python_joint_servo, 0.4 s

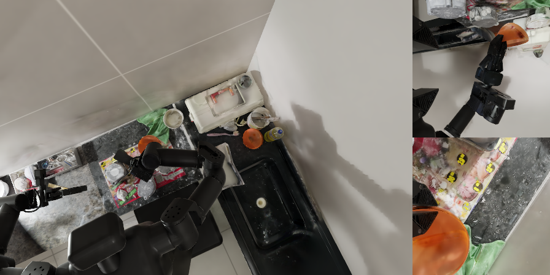R joints -39 -44 60 -121 -110 61 -78, 348 -111 157, 39 2 -92, 53 -82 21, 6. L joints -50 63 -76 -79 83 55 -81, 297 194 255, -23 -97 -3, -9 -1 100, 54. Camera 134 -370 1490, 13 -5 -99, -39 -92 0
right.servo_j([-0.679, -0.760, 1.048, -2.109, -1.914, 1.066, -1.356])
right.gripper.move(0.006)
left.servo_j([-0.873, 1.105, -1.321, -1.383, 1.443, 0.964, -1.411])
left.gripper.move(0.054)

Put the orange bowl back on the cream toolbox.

right.servo_j([-0.703, -0.920, 1.017, -2.162, -1.933, 1.038, -1.258])
right.gripper.move(0.000)
left.gripper.move(0.055)
